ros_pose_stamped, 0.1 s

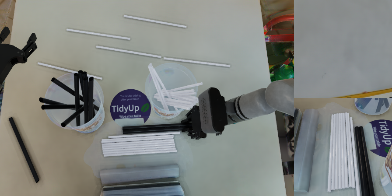R 335 -90 14, -3 53 -85, 100 5 0, 21. L 517 326 203, 93 -26 -26, -27 -96 1, 64. Camera 167 23 849, 29 0 -96, -1 -100 0
right_pose: {position: {x: 0.3348, y: -0.0904, z: 0.0145}, orientation: {x: -0.663, y: -0.696, z: -0.191, w: 0.200}}
right_gripper: {position: 0.0206}
left_pose: {position: {x: 0.5170, y: 0.3264, z: 0.2029}, orientation: {x: 0.788, y: -0.103, z: 0.601, w: 0.086}}
left_gripper: {position: 0.0642}

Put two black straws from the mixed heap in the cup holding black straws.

right_pose: {position: {x: 0.3329, y: -0.0922, z: 0.0275}, orientation: {x: -0.663, y: -0.696, z: -0.190, w: 0.200}}
right_gripper: {position: 0.0163}
